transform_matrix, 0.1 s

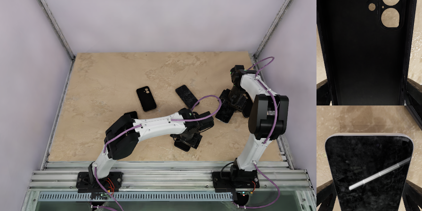R 345 -320 54, -3 0 -100, -56 -83 1, 71. L 170 -86 66, 11 -6 -99, -48 -87 0, 76. Camera -157 28 950, 50 1 -87, 0 -100 -1
right matrix: 0.829 -0.559 -0.026 0.345 -0.559 -0.829 0.000 -0.320 -0.022 0.014 -1.000 0.054; gripper: 0.071
left matrix: 0.868 -0.484 0.113 0.170 -0.481 -0.875 -0.058 -0.086 0.127 -0.004 -0.992 0.066; gripper: 0.076

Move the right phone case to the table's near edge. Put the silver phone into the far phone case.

right matrix: 0.951 -0.309 -0.011 0.360 -0.309 -0.951 0.004 -0.357 -0.011 0.000 -1.000 0.060; gripper: 0.030
left matrix: 0.966 -0.206 0.158 0.168 -0.205 -0.978 -0.021 -0.121 0.159 -0.013 -0.987 0.060; gripper: 0.066
